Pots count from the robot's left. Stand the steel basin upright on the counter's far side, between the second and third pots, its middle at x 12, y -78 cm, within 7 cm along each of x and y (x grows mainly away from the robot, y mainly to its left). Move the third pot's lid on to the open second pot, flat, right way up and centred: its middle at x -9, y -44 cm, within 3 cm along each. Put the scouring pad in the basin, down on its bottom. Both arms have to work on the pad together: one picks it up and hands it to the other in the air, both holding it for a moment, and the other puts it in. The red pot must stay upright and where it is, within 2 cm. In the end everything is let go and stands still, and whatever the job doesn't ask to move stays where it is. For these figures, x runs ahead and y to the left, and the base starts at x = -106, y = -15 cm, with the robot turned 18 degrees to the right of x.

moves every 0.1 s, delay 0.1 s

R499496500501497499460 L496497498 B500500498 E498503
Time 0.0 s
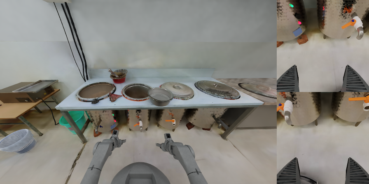C533 R561715342498588547600503500119e552607227 L450712351502586550600500496119e437608230 E500533

R497492500502495499460 L492494497502500500500
R494483499505489497466 L482487492504500500500
R492475499508484496492 L476482489504500500500
R491468498510480494500 L469477486505500500500
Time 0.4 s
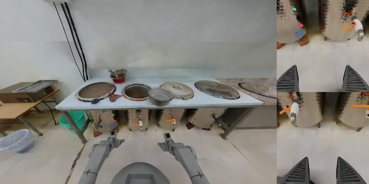C533 R558710343495586551599500511068e556607223 L446708349503584553600500496119e435607226 E500533

R491465497510478493500 L466474484507500500500
R489463496511476493500 L464473481507500500500
R489462497511476493500 L465474481507500500500
R488463496511475493500 L465473482507500500500
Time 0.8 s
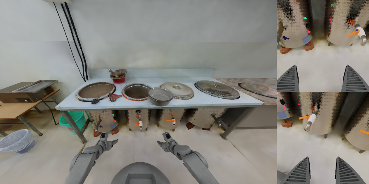C533 R554695343485578560591488539066e572604212 L432697344502579561600500496119e429601212 E500533

R487463496511475493500 L466473481507500500500
R486463495511475493500 L466473482506501500500
R486462496511476493500 L466473482506501500500
R488462497511476493500 L466472483507500500500
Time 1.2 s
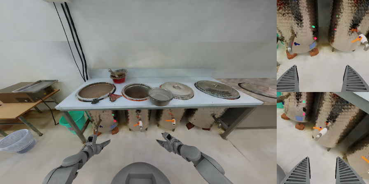C533 R547678343468569565568469566066e591596208 L415683337502572570600500496119e423593198 E500533

R487463497511475493500 L467473482507500500500
R486463497511475493500 L466473482507500500500
R485463496511475493500 L466473483507500500500
R485462496511475494500 L466473483507500500500
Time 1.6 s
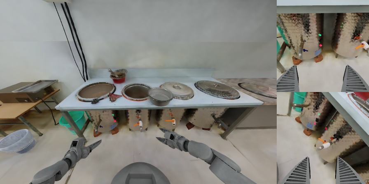C533 R542662343453563562540452579066e606587210 L401671331502563577600501496119e421585189 E500533

R485462495511475494500 L466474482506500500500
R486464495511476493500 L466475482505500500471
R487465495511476493500 L466475483504500499471
R487464496511475493500 L466474483501500499487
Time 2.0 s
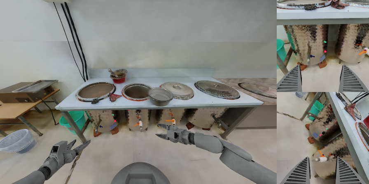C533 R537648342440559554512439579066e615580216 L388661326502558582600501497094e420579183 E500533

R487463498511475493500 L466473484
R487462500512476493500 L467473485497501500500
R488460501512476493500 L467474485496501500500
R488460501512476493500 L467473485496500500500
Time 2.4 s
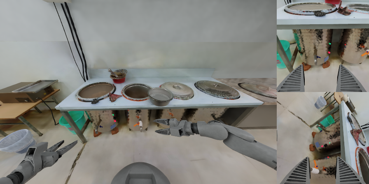C533 R530632340428558539477428565066e623574229 L371649319502559581600500497088e414571180 E500533

R488459501512476493500e504497540 L467474485496500500500
R489459502513476494500e498503542 L467474485496501500500
R487454506513476495500 L466474484496500500500
R488453507514476494500 L465474484496500500500
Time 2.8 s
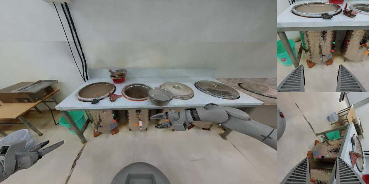C533 R524618337423560521452423542066e624572246 L357637313502563578600501497088e408564180 E500533

R490450510515477494500e489502556 L466475485496500500500
R489450509515477494500e484502558 L466474485497500500500
R486450508515476495500 L466474485497500500500
R488453509514479496500 L469477486496500499500
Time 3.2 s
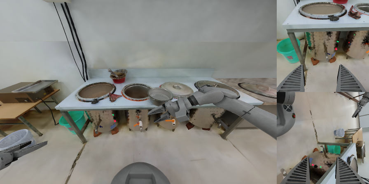C533 R520603337424565505436424510066e620571266 L343626307501566575600501497088e402556181 E500533

R489458509512481496500 L473479488497500499500
R492470506509487497500e495476535 L481486492
R495476507507492499500e501475522 L488491495498500500500
R501487506504496499500 L495495499
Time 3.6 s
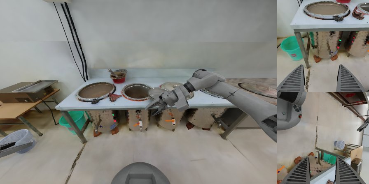C533 R517592338427568497433427489066e616566281 L334620303502569573600501497088e397551183 E500533

R501493504 L499498500
R500498500
hold
B504497500
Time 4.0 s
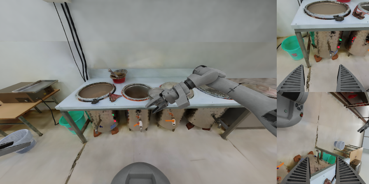C533 R517591339427568497433427487066e617564284 L334619303502569572600501497088e397550184 E500533

B508495501
B513492501
B516490501
B518489501
B519488502
B519488501
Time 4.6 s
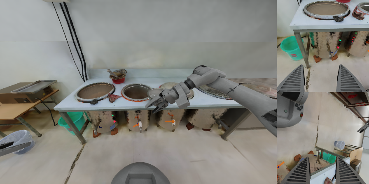C533 R518592340427568497433427487066e617565284 L335620304502569572600500497088e397551185 E500533

B519488501
B519488502
B519488502
B519488502
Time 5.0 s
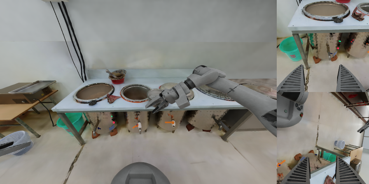C533 R517592340427568497433427486066e617565285 L334620304502569572600500497088e397551185 E500533

B519488502
B519487502
B519487502
B519487502
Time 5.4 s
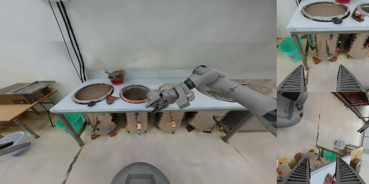C533 R519592341427568497433427487066e618565285 L336620306502569572600500497088e398551186 E500533

B519488501
B519488501
B519488502
B519488502
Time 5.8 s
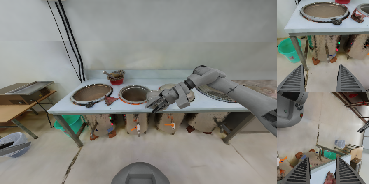C533 R518590340427568498433427487066e617563284 L335619305502569572600500497088e397549185 E500533

B519488502
B519488502
B519488502
B519487502
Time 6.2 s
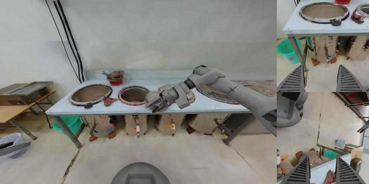C533 R518592340427568497433427487066e618565284 L335621305502569572600500497088e397551185 E500533

B519487502
B519487501
B519488501
B519488502
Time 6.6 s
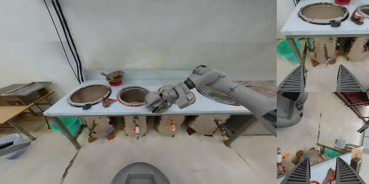C533 R519590339427568497433427486066e619563284 L337619302501569572600500498088e400549183 E500533

B519488502
B519488502
B519488502
B518488502
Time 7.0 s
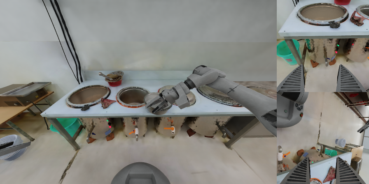C533 R516596341427568497433427486066e616569285 L333625304501569572600500498088e396555185 E500533

B518488502
B518488501
B519488502
B519487502
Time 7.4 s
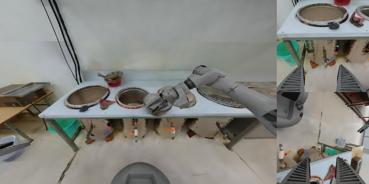C533 R519593342427568498433427487066e618566286 L335622307502569572600500496088e397552188 E500533

B519487502
B519487502
B519488502
B519488501
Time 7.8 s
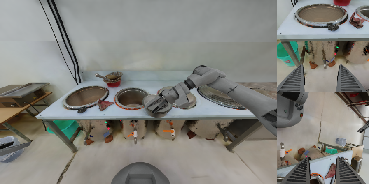C533 R518591340427568497433427486066e618564284 L335620303502569572600500497088e398550184 E500533

B519488501
B519488502
B519488502
B519488502
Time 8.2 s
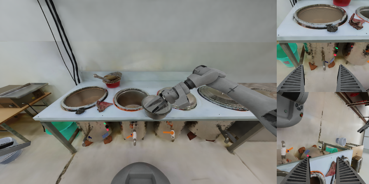C533 R519592340427568497433427486066e619565284 L336621304502569572600500497088e399551185 E500533

B519488502
B519488502
B519487501
B519487502
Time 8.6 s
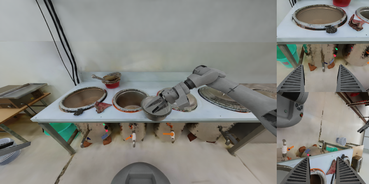C532 R517589342427568497433427486066e617562287 L334618305501569572600500498088e398548186 E500533

B519487502
B519488502
B519488502
B519488502
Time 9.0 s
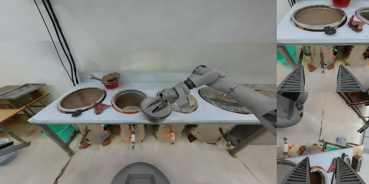C533 R518591340427568497433427486066e617564284 L335620303502569572600500497088e398550184 E500533

B519488502
B518488501
B518488501
B519488502
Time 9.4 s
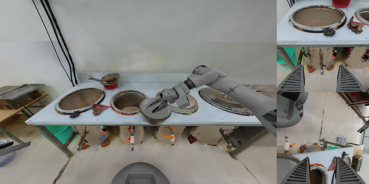C533 R517591339427568497433427487066e616564284 L334620304502569572600500497088e396550185 E500533

B519487502
B519487502
B519487502
B519488502
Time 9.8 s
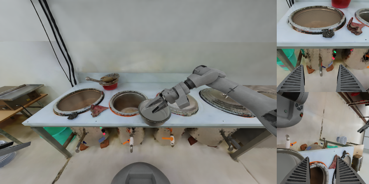C533 R520592344427568497433427486066e620565288 L337620308502569572600500497088e400551189 E500533

B519488502
B519488501
B519488501
B519488502
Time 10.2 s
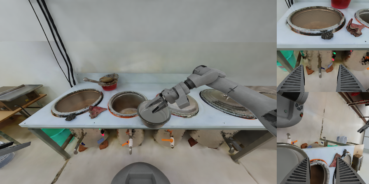C533 R519593341427568497433427486066e619566286 L336621304501569572600500498088e400552185 E500533

B519488502
B519487502
B519487502
B518487502
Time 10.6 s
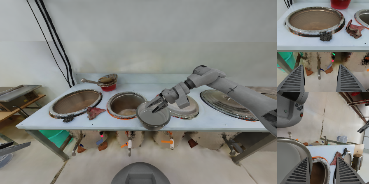C533 R519592340427568497433427486066e618565284 L335620305502569572600500497088e398551185 E500533

B518488502
B518488502
B519488502
B519488501
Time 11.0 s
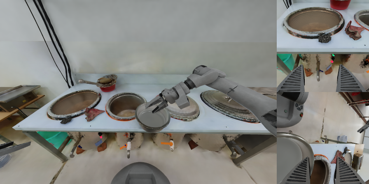C533 R521593344427568498433427487066e619566287 L337622311503569572600500496088e398552191 E500533

B519488501
B519488502
B519487502
B519487502
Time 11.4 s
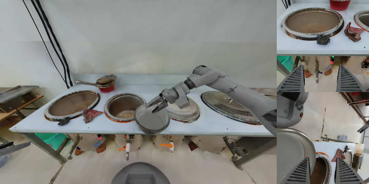C532 R517586340427568497433427486066e616559284 L334614303501569572600500498088e397545184 E500533

B519487502
B519488502
B519488501
B519488501
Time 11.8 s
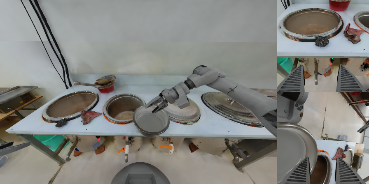C533 R520593342427568497433427486066e619566287 L337621305501569572600500498088e400552186 E500533

B519488502
B519488502
B519488502
B519487502
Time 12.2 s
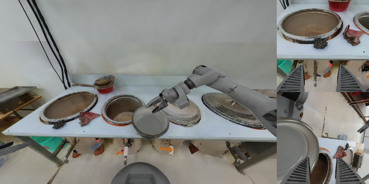C533 R516587338427568497433427486066e616560283 L333616300501569572600500498088e397546181 E500533

B519487502
B518487502
B518488502
B518488501
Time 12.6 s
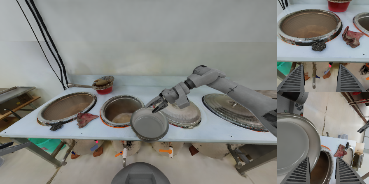C533 R518588342427568497433427486066e617561287 L335616306502569572600500497088e398547187 E500533

B519488501
B519488502
B519488502
B519488502
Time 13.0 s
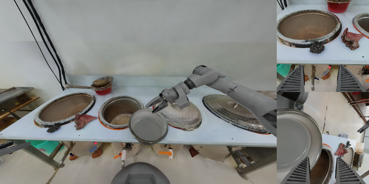C533 R517591340427568497433427486066e617564284 L334619303501569572600500498088e397550184 E500533

B519487502
B519487502
B519487501
B519488501
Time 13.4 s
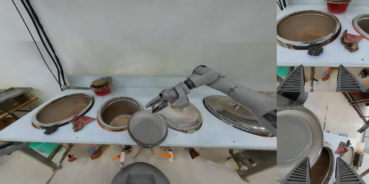C532 R521589342427568498433427487066e620562286 L337618308502569572600500496088e399548188 E500533

B519488502
B519488502
B519488502
B519488502
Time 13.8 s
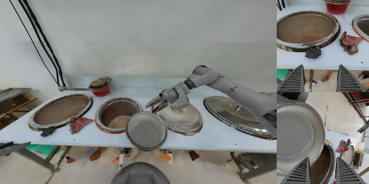C533 R519591339427568497433427486066e619563284 L336619302501569572600500498088e400549183 E500533

B519488502
B519487502
B514490501
B510492501
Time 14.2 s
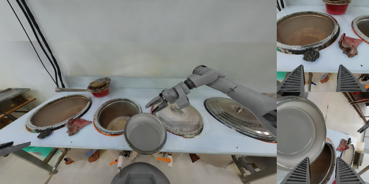C533 R521593338427568498433427487066e619566281 L337622302502569572600500497088e399552182 E500533

B506495500
hold
hold
hold
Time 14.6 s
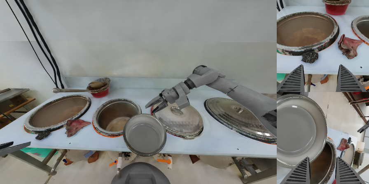C533 R519591341427568497433427486066e618564286 L336620305502569572600500497088e398550186 E500533

hold
L497502503500501500506
L495505506499501500506
L490510515498502500500
L486513521497503501500
L482515528496504501500
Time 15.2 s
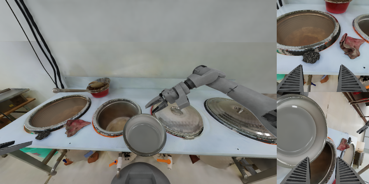C533 R519591341427568497433427486066e618564286 L332624309503571570600500496093e393549193 E500533

L479517532495505501500
L480515531495505501500
L482511528496504501500
L487506521498503501500
